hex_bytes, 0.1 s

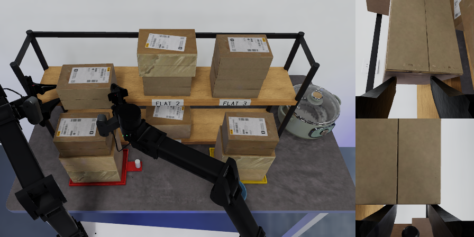R -192 690 644, -41 -2 91, 0 -100 -2, 42. L -381 694 634, 61 25 76, 2 95 -32, 45. Camera 1084, 2 79 61, 100 -2 0

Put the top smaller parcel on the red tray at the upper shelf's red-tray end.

77B7EB8747FB7EE7FF8CA7BA7E689B7E28028047E2
